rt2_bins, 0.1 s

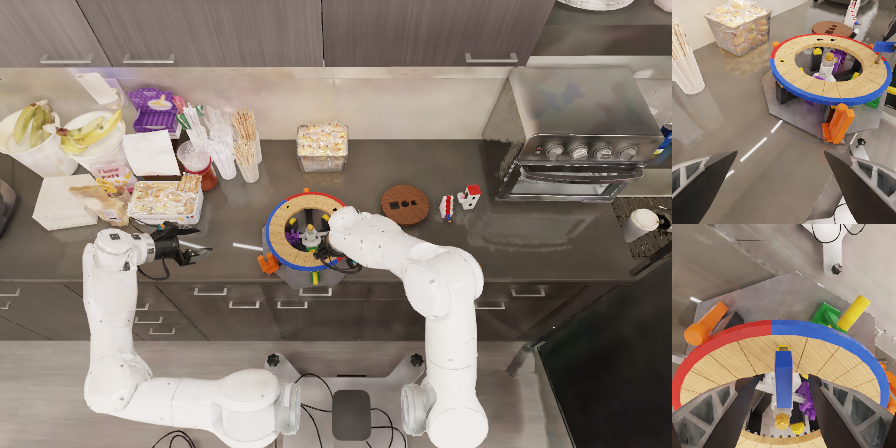R 458 49 136, 28 20 -94, -56 83 1, 38. L 466 420 182, 49 -61 -62, -78 -63 0, 72. Camera -111 26 1234, 51 1 -86, 1 -100 -1

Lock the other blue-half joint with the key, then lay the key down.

0 128 125 135 126 125 135 83 128 118 133 130 128 129 46
